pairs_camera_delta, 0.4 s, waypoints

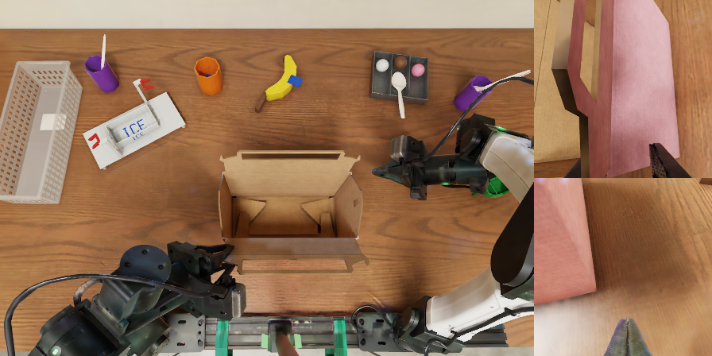R 233 -12 736, -82 3 57, 20 -92 34, 0. L -66 131 580, 66 -22 72, 0 96 30, 29. Camera 788, 1 -33 -94

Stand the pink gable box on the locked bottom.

R: position x=+0 y=+0 z=+0 | L: position x=+4 y=-1 z=-11 rotation rx=+1.2 ry=+2.9 rz=+1.2 grip=+1
